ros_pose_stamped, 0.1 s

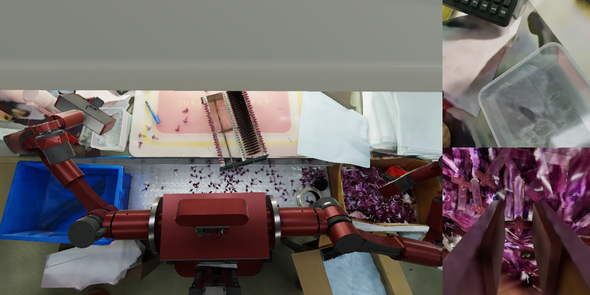R 139 -697 86, -22 12 -97, 38 -91 -20, 16. L 448 413 279, 58 -2 -81, -50 -80 -34, 92. Base. Camera 65 -20 1036, 28 0 -96, -2 -100 0
right_pose: {position: {x: 0.1387, y: -0.6969, z: 0.0862}, orientation: {x: -0.971, y: -0.202, z: 0.094, w: 0.082}}
right_gripper: {position: 0.0162}
left_pose: {position: {x: 0.4477, y: 0.4129, z: 0.2791}, orientation: {x: -0.901, y: 0.307, z: -0.293, w: 0.088}}
left_gripper: {position: 0.0919}
base: {forward: 0.0000, left: 0.0000, turn_left: 0.000}

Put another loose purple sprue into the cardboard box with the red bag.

right_gripper: {position: 0.0357}
left_gripper: {position: 0.0918}
